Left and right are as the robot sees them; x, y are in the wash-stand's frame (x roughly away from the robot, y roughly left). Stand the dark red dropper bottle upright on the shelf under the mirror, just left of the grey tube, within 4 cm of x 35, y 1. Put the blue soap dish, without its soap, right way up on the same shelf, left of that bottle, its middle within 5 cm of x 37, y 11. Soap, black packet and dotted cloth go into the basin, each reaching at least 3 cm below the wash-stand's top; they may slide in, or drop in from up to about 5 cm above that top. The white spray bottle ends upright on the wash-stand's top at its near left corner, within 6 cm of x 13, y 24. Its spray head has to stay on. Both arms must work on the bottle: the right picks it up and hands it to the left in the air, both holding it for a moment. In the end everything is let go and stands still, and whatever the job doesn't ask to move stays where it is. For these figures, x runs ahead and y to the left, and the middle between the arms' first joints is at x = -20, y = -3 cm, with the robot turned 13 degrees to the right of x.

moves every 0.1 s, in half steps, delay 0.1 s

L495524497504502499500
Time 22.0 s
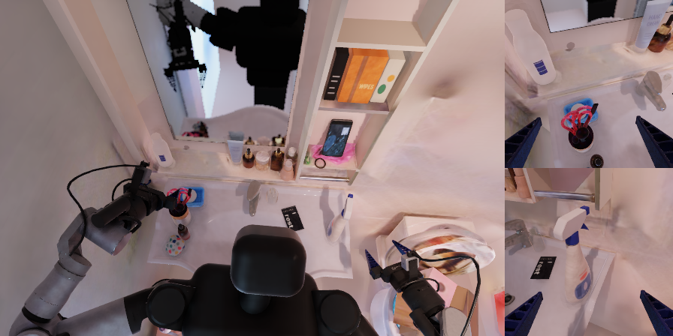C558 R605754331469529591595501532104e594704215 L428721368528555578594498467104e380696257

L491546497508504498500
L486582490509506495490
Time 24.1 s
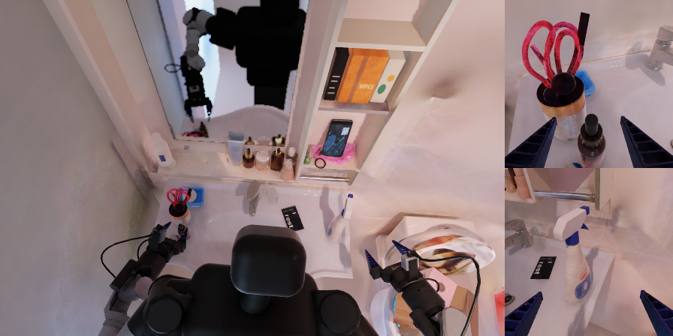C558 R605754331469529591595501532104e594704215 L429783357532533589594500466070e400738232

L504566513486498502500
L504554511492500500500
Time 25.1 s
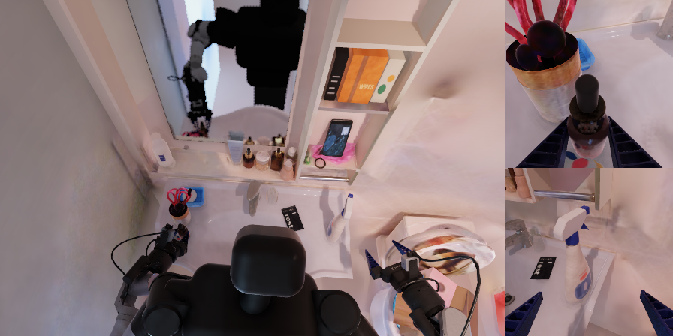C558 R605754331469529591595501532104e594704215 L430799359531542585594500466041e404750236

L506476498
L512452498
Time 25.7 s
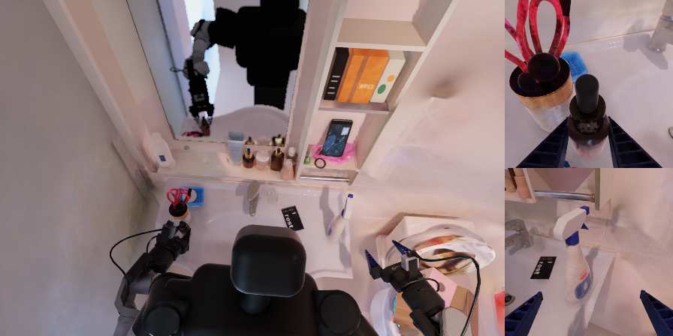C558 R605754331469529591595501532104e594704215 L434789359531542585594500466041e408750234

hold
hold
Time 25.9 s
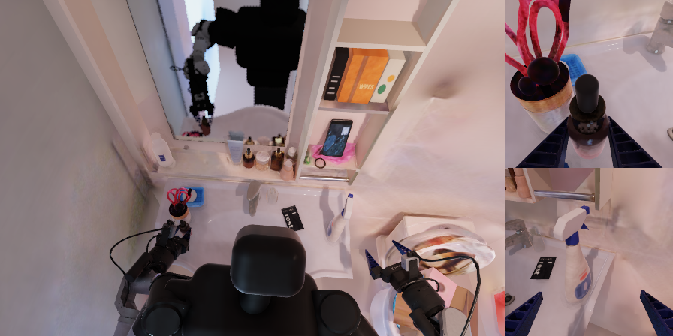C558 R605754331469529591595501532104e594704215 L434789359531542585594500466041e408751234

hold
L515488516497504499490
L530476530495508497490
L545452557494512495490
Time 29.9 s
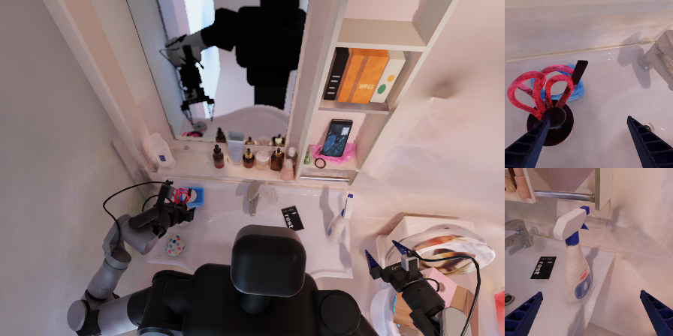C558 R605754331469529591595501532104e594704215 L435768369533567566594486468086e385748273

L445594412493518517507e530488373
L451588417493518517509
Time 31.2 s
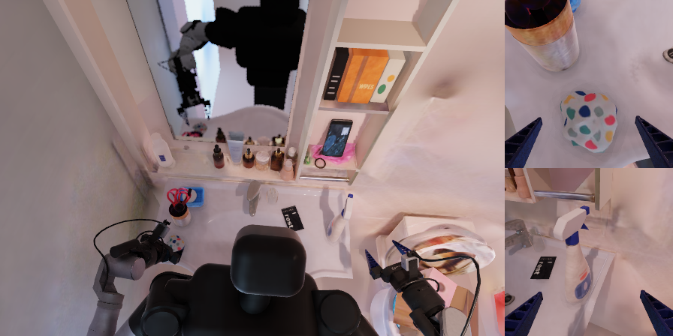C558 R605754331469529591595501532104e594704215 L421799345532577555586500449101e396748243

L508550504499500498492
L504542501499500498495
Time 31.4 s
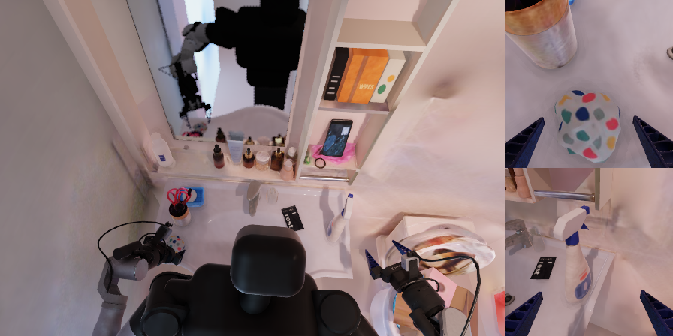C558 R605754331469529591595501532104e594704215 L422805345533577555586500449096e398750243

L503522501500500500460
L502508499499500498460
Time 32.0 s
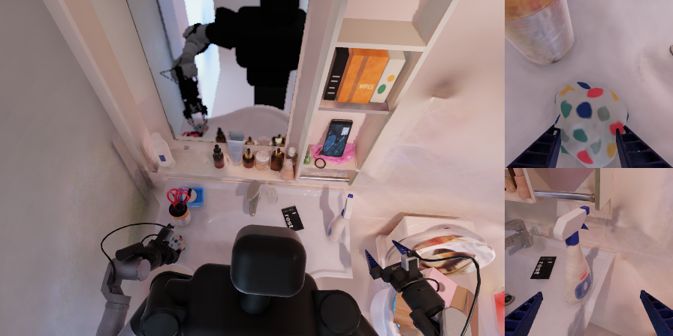C558 R605754331469529591595501532104e594704215 L423809346533576555586500449053e399752243

L504476499500500500478
L508454500
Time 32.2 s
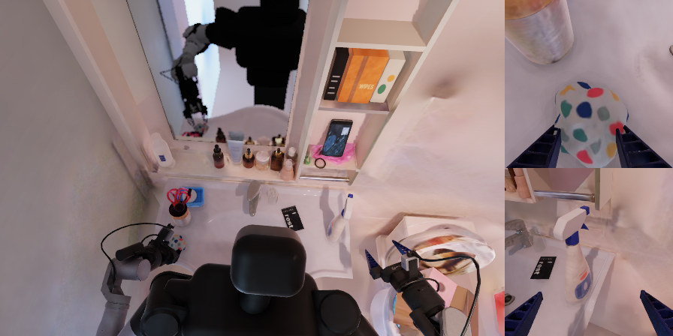C558 R605754331469529591595501532104e594704215 L423808346533577555586499449053e399751243

L516448503
L521456502
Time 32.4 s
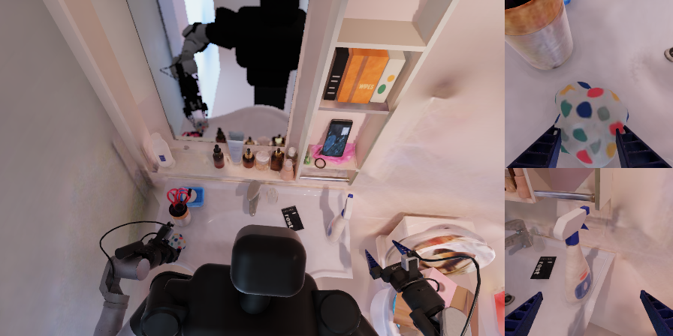C558 R605754331469529591595501532104e594704215 L424803345533577555586499449052e398750244

L515474502
L505490503
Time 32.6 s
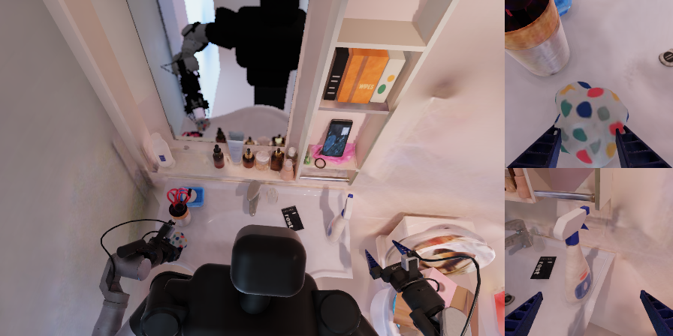C558 R605754331469529591595501532104e594704215 L426800345533577555586499449052e397750244

hold
hold
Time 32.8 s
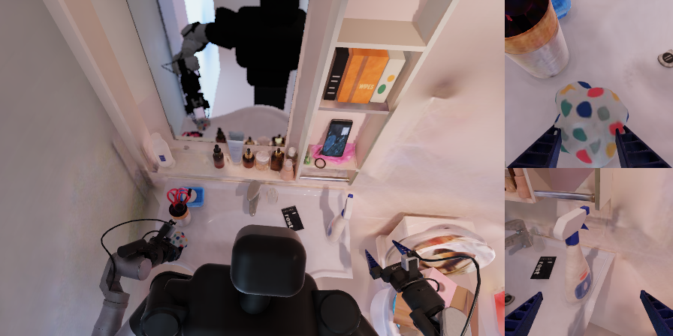C558 R605754331469529591595501532104e594704215 L426799346533576555586499449052e397750244

L519496509500502500490
L541492517499506498490
L572492528501510496490
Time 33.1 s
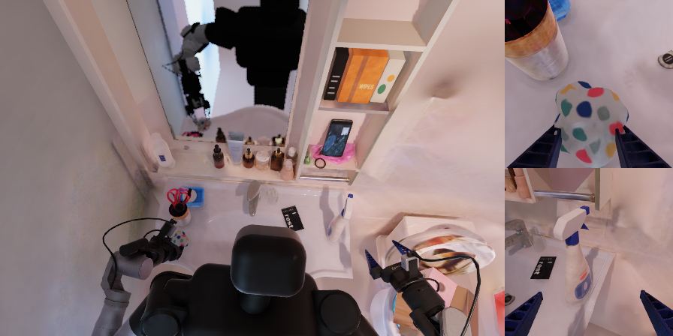C558 R605754331469529591595501532104e594704215 L429799347534577555586499448052e396751246

L587496536500510494490
L604512537500506494490
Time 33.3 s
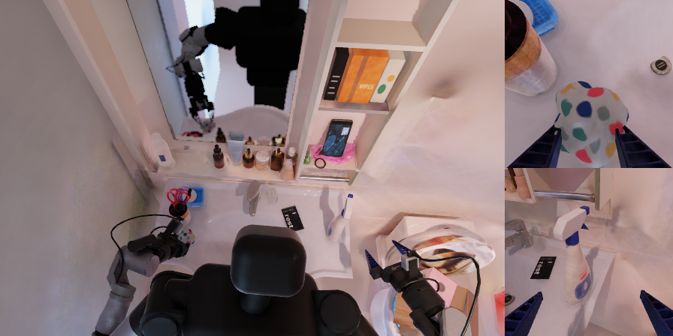C558 R605754331469529591595501532104e594704215 L436798350536576554584498446052e396754252

L607530536499500498490
L620540521497492499490
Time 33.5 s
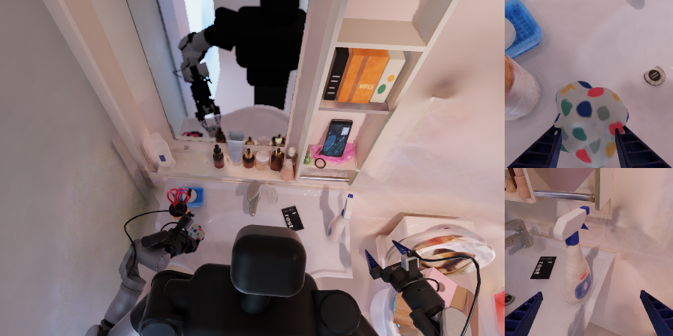C558 R605754331469529591595501532104e594704215 L445801354537576554584497446052e398759259

L620542515498486501490
L614536502497484503490
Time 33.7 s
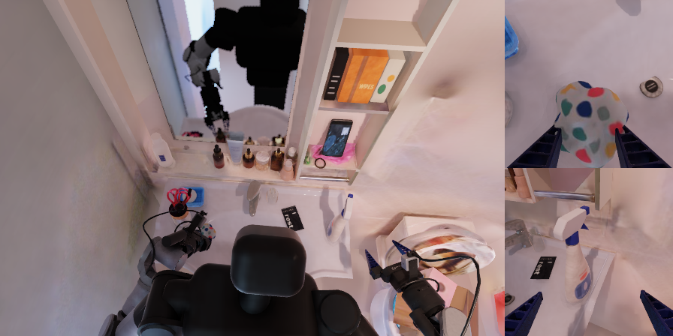C558 R605754331469529591595501532104e594704215 L456805357533577555587498451052e405767265

L601530496497484503490
L580518494498488501490e567532521
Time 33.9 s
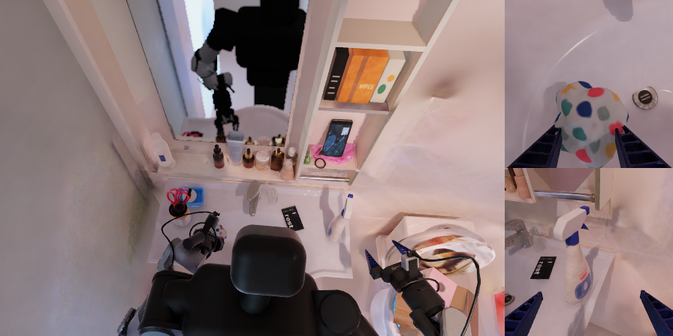C558 R605754331469529591595501532104e594704215 L466809357527578557590499457051e414774268

L559514494498490501490
L529508497
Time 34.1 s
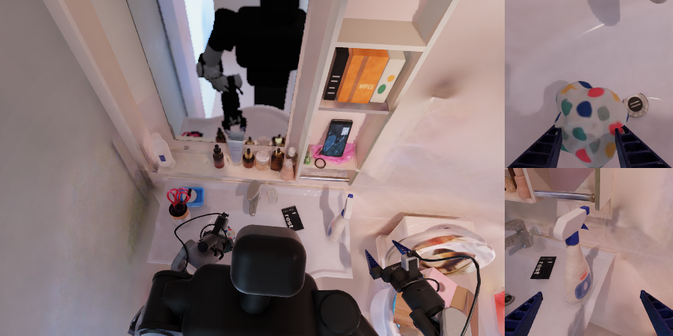C558 R605754331469529591595501532104e594704215 L473811357524578557592500462051e421777270

L513504496
hold
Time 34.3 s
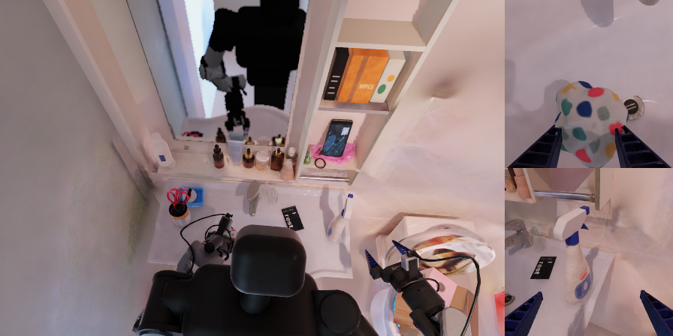C558 R605754331469529591595501532104e594704215 L475811356523578557593500463051e423778270

hold
L502500499500500500535
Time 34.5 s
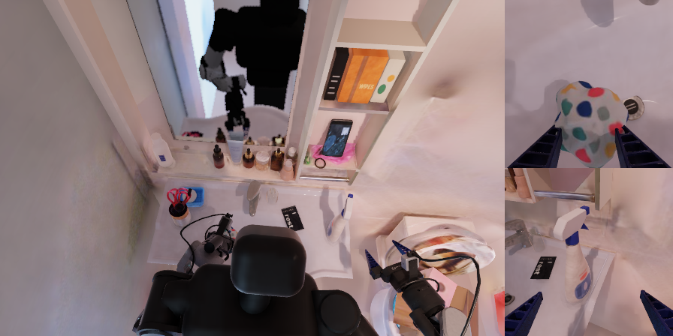C558 R605754331469529591595501532104e594704215 L475811356523578557593500463051e423778270

L502500499500500500535
L502500499500500500527
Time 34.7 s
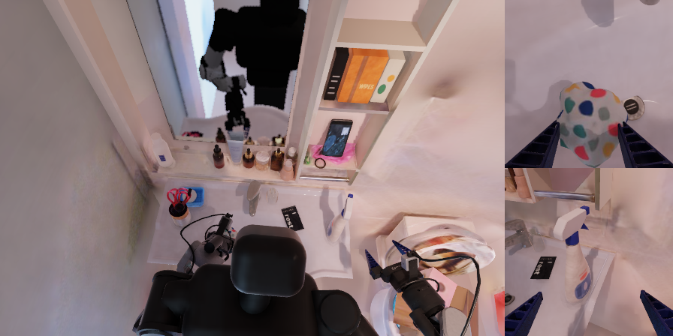C558 R605754331469529591595501532104e594704215 L475811356523578558593500463068e423778270

L500500500500500500508e486496515
L487486512499500504496e482498535
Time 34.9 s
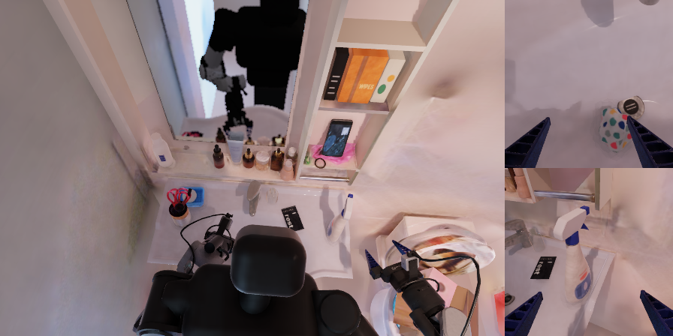C558 R605754331469529591595501532104e594704215 L476811356523578558593500463085e423778271

L475472527500500508500
L463448549504494513487
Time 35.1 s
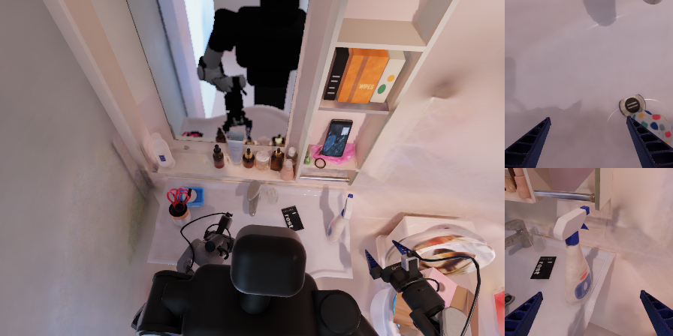C558 R605754331469529591595501532104e594704215 L474810357522579557593501463083e422777275

L453436559506492519489
L458426566523478520477e509496577
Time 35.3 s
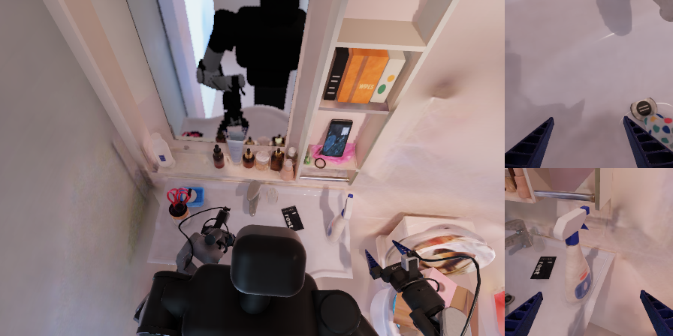C558 R605754331469529591595501532104e594704215 L469805362516580557593507465074e422778281

L460430565534466523482e518498551
L463464556539462511475
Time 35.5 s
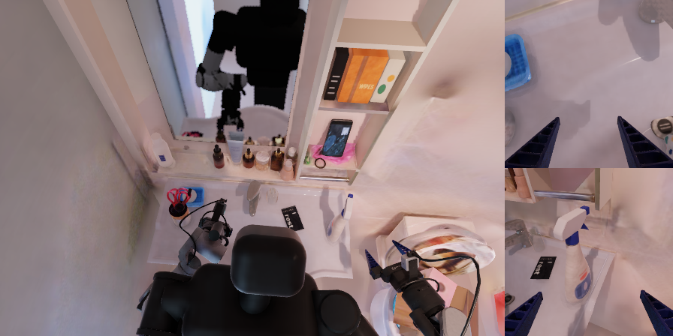C558 R605754331469529591595501532104e594704215 L464797370502575567596518477060e424778288

L459492557545456496483
L448520554534460483480
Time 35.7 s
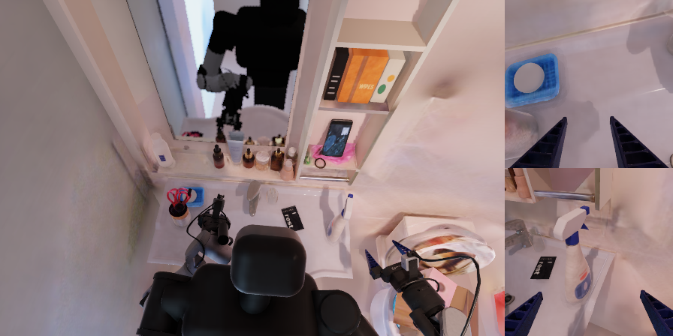C558 R605754331469529591595501532104e594704215 L459793377490562577598522496044e425778288

L449528560527466471488
L447518552519472473489
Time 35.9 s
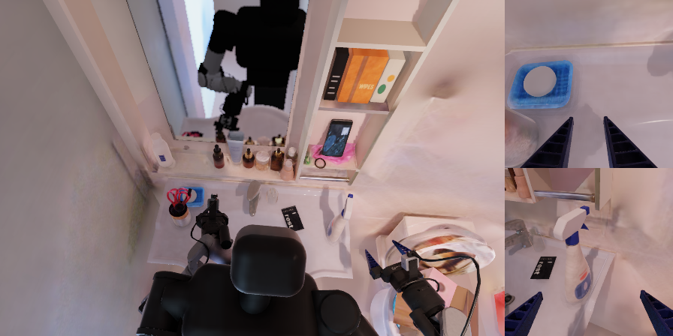C558 R605754331469529591595501532104e594704215 L455795383484554583599513511032e425778283

L464514539512480479494
L484506522507490489500
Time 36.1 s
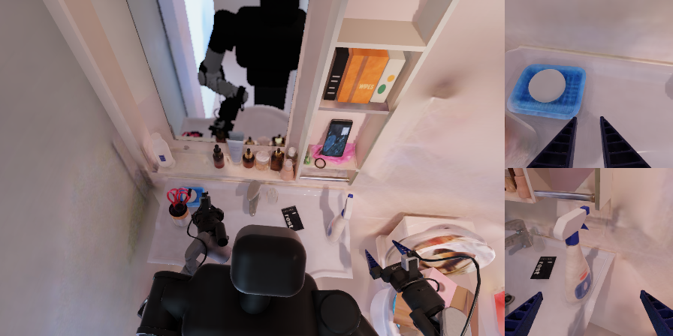C558 R605754331469529591595501532104e594704215 L450797388481551584598503520026e425779281

L494504506e488496510
Le486496509
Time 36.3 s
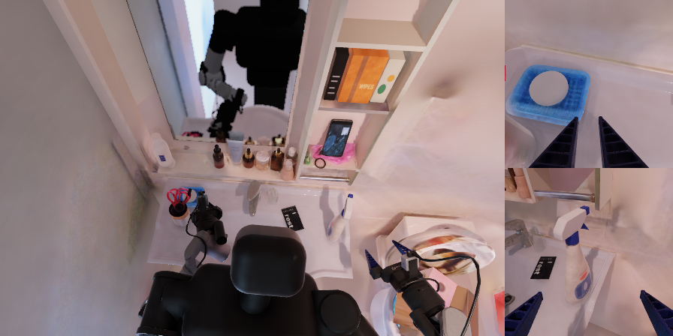C558 R605754331469529591595501532104e594704215 L449798389480550584597500523024e425779282

hold
hold
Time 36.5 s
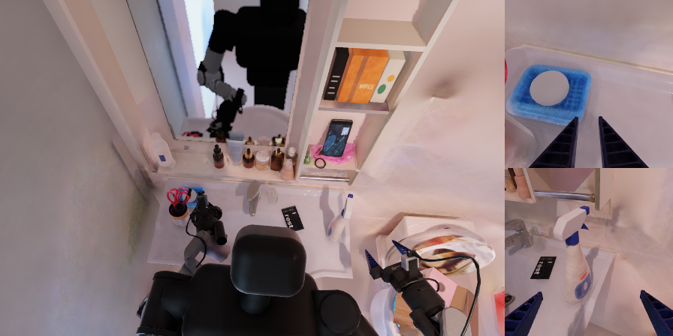C558 R605754331469529591595501532104e594704215 L449798389480550584597500523024e424778282

hold
L494510514
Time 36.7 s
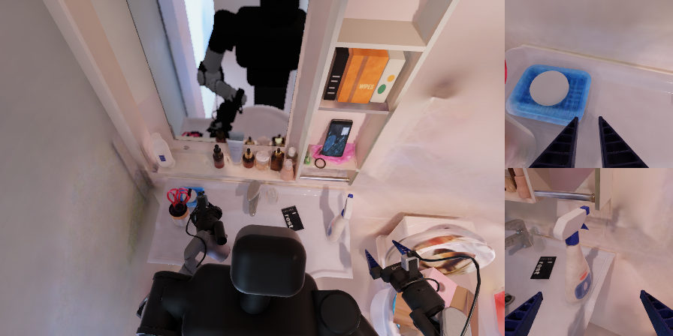C558 R605754331469529591595501532104e594704215 L449798389480550585597500523024e424778282

L489522526
L481528533500500500500
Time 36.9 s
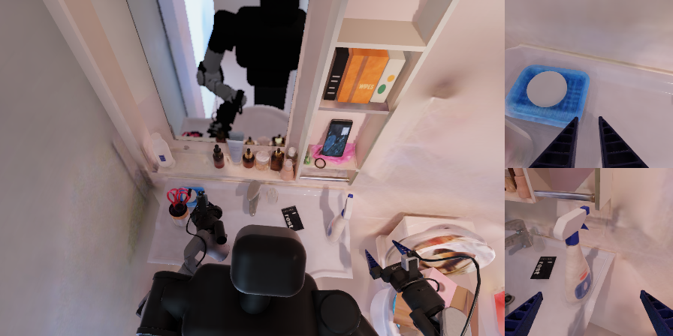C558 R605754331469529591595501532104e594704215 L449799391481550585597499523024e423778283

L479532534
L482530529
